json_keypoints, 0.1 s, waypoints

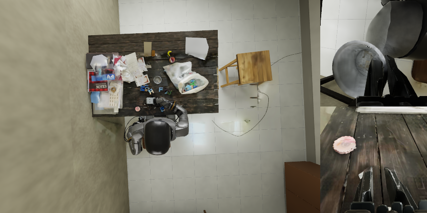R 189 134 26, -1 87 -49, 100 1 -1, 17. L 12 163 -64, 38 -44 -82, -93 -18 -33, 7. Camera 147 -4 849, 0 0 -100, -1 -100 0
{"right": {"points": [190.4, 29.4, 84.6, 170.4, 134.0, 26.2, 207.1, 134.3, 25.8]}, "left": {"points": [-33.2, 215.2, 33.6, -0.2, 160.3, -68.8, 24.7, 165.1, -59.8]}}

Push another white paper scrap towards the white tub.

{"right": {"points": [193.0, 29.0, 72.3, 182.0, 135.4, 14.9, 218.9, 132.7, 14.8]}, "left": {"points": [-33.9, 214.5, 33.6, 3.0, 161.0, -67.8, 21.5, 164.7, -61.0]}}
